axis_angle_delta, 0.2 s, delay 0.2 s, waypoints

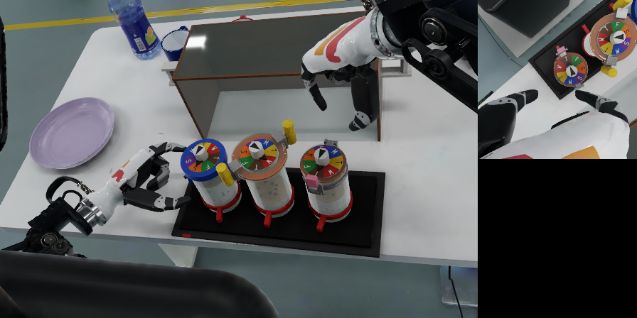R 383 -135 250, -14 11 -98, 63 78 0, 45, tips -7 99 205, -9 166 211, -16 119 145, -37 124 145, -55 128 144. L 384 137 89, 9 -97 -24, 100 10 0, 88, tips -16 92 184, -16 204 187, 1 134 131, 21 141 129, 39 150 128. Camera -16 -215 715, 54 32 -77, 21 -95 -25

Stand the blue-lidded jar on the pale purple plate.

right position: 0.0 0.0 0.0; rotation: -0.35 -0.80 0.49 0.1; gripper: 4.4; thumb: 0.0 0.1 0.0; index: 0.0 0.0 0.0
left position: 0.3 -2.4 -0.6; rotation: -0.62 -0.13 0.78 0.1; gripper: 9.5; thumb: 0.0 0.0 0.0; index: 0.0 0.0 0.0
